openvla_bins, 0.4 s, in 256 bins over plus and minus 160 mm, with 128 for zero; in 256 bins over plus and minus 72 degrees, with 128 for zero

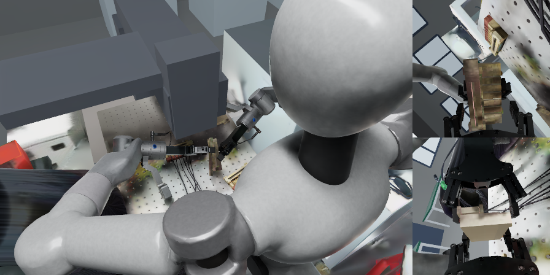R 40 62 899, -62 72 -32, -33 13 93, 53. L 0 44 889, 94 2 34, -34 13 93, 70. Camera 816, 0 -65 -76

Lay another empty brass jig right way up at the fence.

128 128 128 128 128 128 43 133 128 130 128 128 128 255
